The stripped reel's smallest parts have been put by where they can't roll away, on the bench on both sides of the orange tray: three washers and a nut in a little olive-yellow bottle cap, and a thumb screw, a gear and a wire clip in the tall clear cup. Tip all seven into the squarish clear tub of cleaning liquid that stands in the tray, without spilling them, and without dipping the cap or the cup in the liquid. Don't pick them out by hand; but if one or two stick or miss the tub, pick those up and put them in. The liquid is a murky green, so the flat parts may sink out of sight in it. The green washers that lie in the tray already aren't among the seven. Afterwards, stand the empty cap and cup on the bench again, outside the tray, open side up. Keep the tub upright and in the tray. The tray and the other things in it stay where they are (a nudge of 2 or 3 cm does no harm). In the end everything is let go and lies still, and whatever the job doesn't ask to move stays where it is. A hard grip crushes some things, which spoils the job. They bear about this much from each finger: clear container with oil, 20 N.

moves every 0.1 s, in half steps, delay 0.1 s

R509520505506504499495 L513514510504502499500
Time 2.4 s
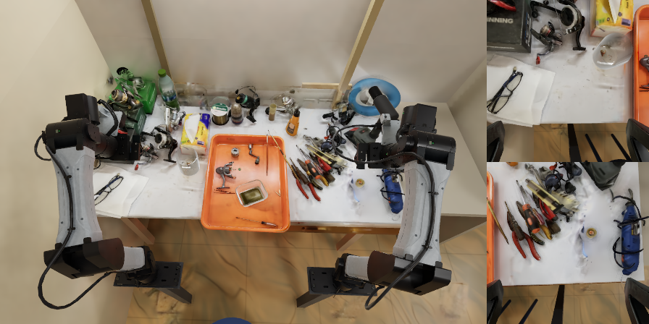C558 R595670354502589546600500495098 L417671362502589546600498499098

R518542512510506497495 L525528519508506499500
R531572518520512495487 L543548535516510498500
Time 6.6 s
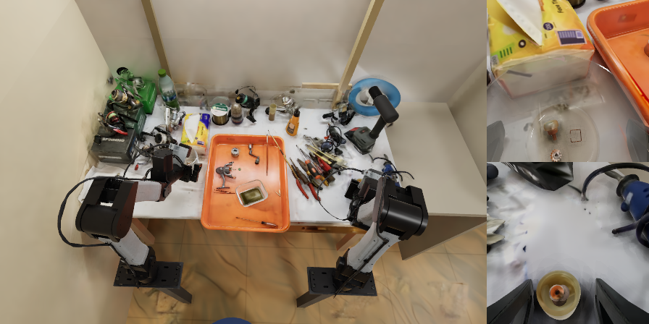C558 R617742374534551579592500461050 L451731393529556578594500465098

R498502500498498500495 L499498504500498500495
R498504498498500500495 L498502500500500500495
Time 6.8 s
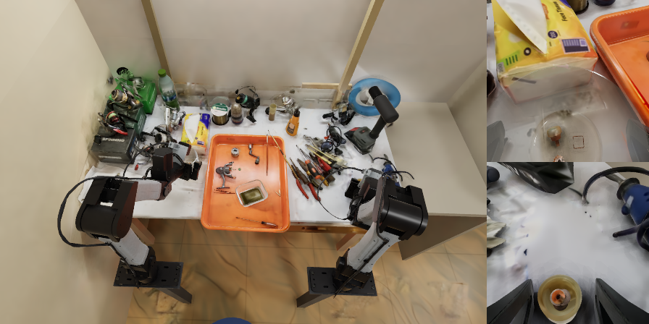C558 R617742374534552579592500461048 L451731393528556578594500466096

R498502500500500500492 L500502500500500500492
R500500500500500500492 L500502500500500500492
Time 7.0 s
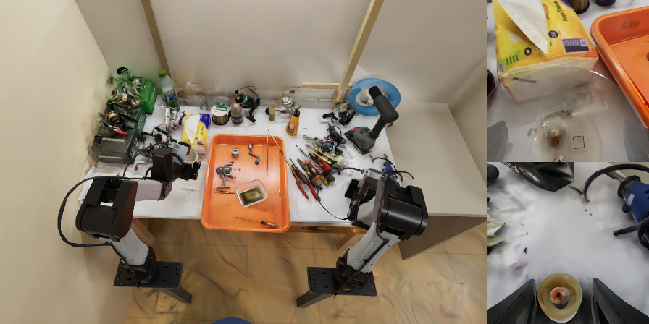C558 R617742374533552579592500461044 L451731393528556578594500466093

R500500500500500500492 L500500500500500500492
R502500500500500500492 L500500500500500500492
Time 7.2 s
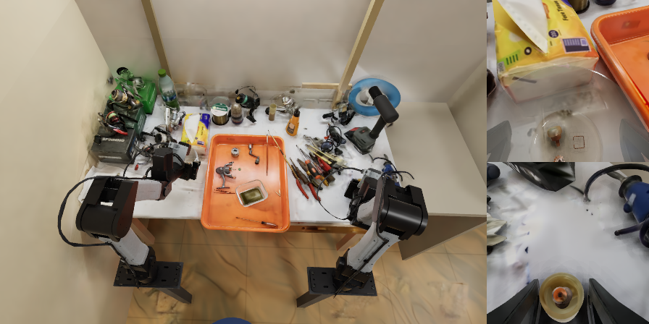C558 R617742374533552579592500461038 L451731393528556578594500466086

R502500500500500500492 L500500500500500500492
R502500500500500500492 L500500500500500500492
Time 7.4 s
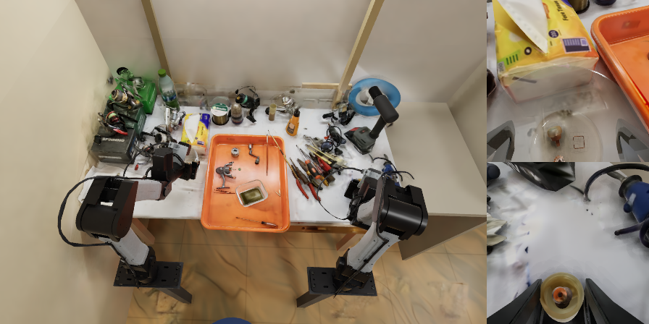C558 R617742374533552579592500461033 L451731393528556578594500466082

R500500500500500500492 L500500500500500500495
R500500500500500500492 L500500500500500500495
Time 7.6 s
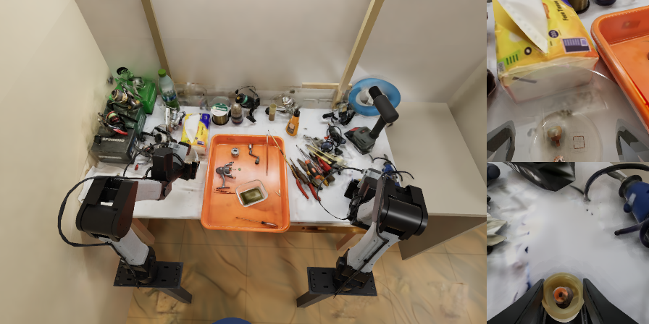C558 R617742374533552579592500461030 L451731393528556578594500466081

R502500500500500500495 L500500500500500500506
R500500500500500500495
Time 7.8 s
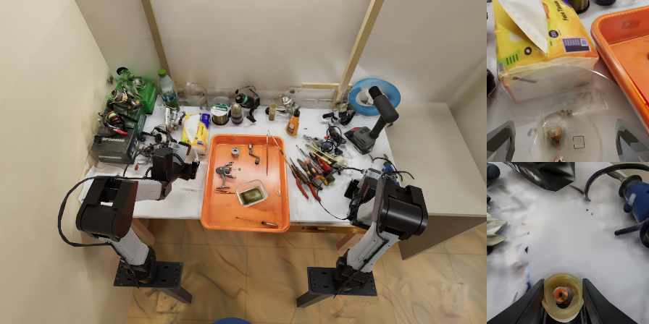C558 R617742374533552579592500461030 L451731393528556578594500466081

R500500500500500500506
hold
